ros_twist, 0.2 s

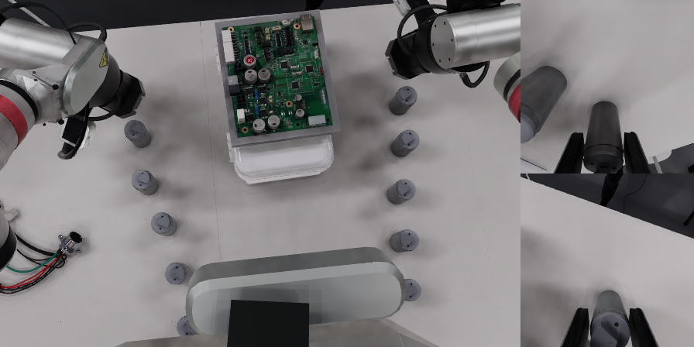R 474 -296 56, 31 11 -94, 34 -94 0, 34. L 455 194 53, 11 -7 -99, 54 84 0, 34. Camera 134 -9 944, 18 -2 -98, -10 -99 0

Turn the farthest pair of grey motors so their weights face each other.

right_twist: {linear: {x: 0.004, y: 0.000, z: 0.003}, angular: {x: 0.01, y: -0.01, z: -0.01}}
right_gripper: {position: 0.024}
left_twist: {linear: {x: 0.000, y: 0.000, z: 0.000}, angular: {x: 0.00, y: 0.00, z: 0.00}}
left_gripper: {position: 0.027}
